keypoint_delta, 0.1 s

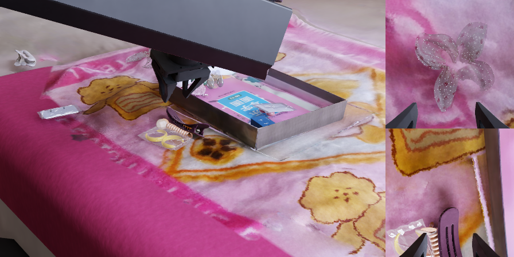R -32 418 977, -18 94 30, 87 1 49, 41. L -140 416 1328, 36 93 11, 30 0 -95, 54. Camera 491, 0 45 89, 100 0 0

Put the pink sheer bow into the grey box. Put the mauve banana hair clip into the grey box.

R500500500504500502496500498 L499499501502501496499501504
